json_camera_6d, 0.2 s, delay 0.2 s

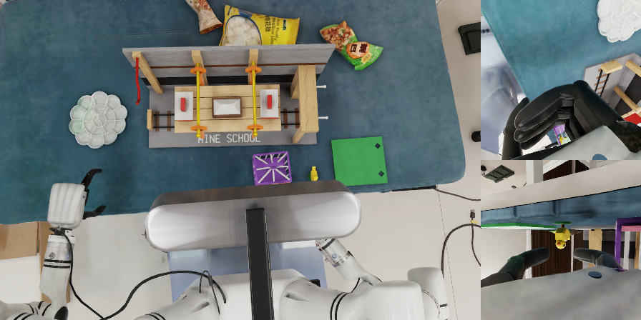R 204 77 1084, 34 -84 43, -94 -35 5, 31, tips 1 99 120, -13 127 147, -18 70 92, -34 75 80, -51 77 69. L -361 79 985, 47 -22 86, 1 -97 -25, 90, tips 2 77 137, 15 156 145, 20 69 88, 37 74 78, 53 78 69. Camera 1127, 0 -15 -99
{"right": {"position": [0.204, 0.077, 1.084], "rotation": [-0.108, 0.417, 0.903, -0.935, -0.350, 0.050], "gripper": 0.031, "thumb": [0.001, 0.099, 0.120], "index": [-0.013, 0.127, 0.147], "middle": [-0.018, 0.070, 0.092], "ring": [-0.034, 0.075, 0.080], "little": [-0.051, 0.077, 0.069]}, "left": {"position": [-0.361, 0.079, 0.985], "rotation": [-0.883, -0.122, 0.453, 0.006, -0.968, -0.249], "gripper": 0.090, "thumb": [0.002, 0.077, 0.137], "index": [0.015, 0.156, 0.145], "middle": [0.020, 0.069, 0.088], "ring": [0.037, 0.074, 0.078], "little": [0.053, 0.078, 0.069]}}

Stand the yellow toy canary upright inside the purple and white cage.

{"right": {"position": [0.214, 0.051, 1.096], "rotation": [-0.103, 0.413, 0.905, -0.935, -0.350, 0.053], "gripper": 0.037, "thumb": [0.001, 0.100, 0.119], "index": [-0.013, 0.127, 0.147], "middle": [-0.018, 0.070, 0.092], "ring": [-0.034, 0.075, 0.080], "little": [-0.051, 0.077, 0.069]}, "left": {"position": [-0.361, 0.079, 0.985], "rotation": [-0.883, -0.122, 0.453, 0.006, -0.969, -0.248], "gripper": 0.094, "thumb": [0.002, 0.077, 0.137], "index": [0.015, 0.155, 0.145], "middle": [0.020, 0.069, 0.088], "ring": [0.037, 0.074, 0.078], "little": [0.053, 0.078, 0.069]}}
